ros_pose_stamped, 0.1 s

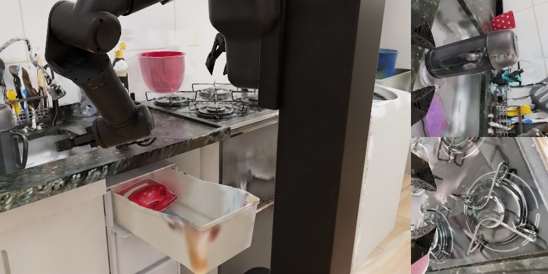R 362 -252 412, 45 -12 -88, 36 93 6, 52. L 301 434 298, 83 45 -34, 42 -89 -16, 56. Camera -718 893 668, 67 -67 -31, -71 -71 0
right_pose: {position: {x: 0.3615, y: -0.2520, z: 0.4119}, orientation: {x: 0.183, y: 0.953, z: -0.014, w: 0.241}}
right_gripper: {position: 0.0520}
left_pose: {position: {x: 0.3008, y: 0.4339, z: 0.2978}, orientation: {x: -0.806, y: -0.133, z: -0.545, w: 0.188}}
left_gripper: {position: 0.0562}

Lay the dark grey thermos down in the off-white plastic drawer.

right_pose: {position: {x: 0.3615, y: -0.2519, z: 0.4121}, orientation: {x: 0.183, y: 0.953, z: -0.015, w: 0.241}}
right_gripper: {position: 0.0517}
left_pose: {position: {x: 0.3421, y: 0.4639, z: 0.3047}, orientation: {x: -0.785, y: -0.232, z: -0.545, w: 0.185}}
left_gripper: {position: 0.0554}
